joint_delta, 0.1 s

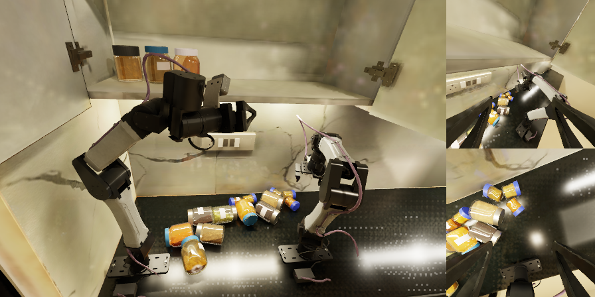R joints -20 70 70 -75 0 0, 221 -389 225, 23 -8 -97, -33 -94 0, 89. L joints -109 78 119 -49 -57 -26, 41 1 592, 62 -78 -8, -73 -61 32, 89. Camera -455 107 758, 87 -13 -47, -11 -99 6

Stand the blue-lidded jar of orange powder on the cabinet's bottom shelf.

R500500500500500500501 L545481418356572248501
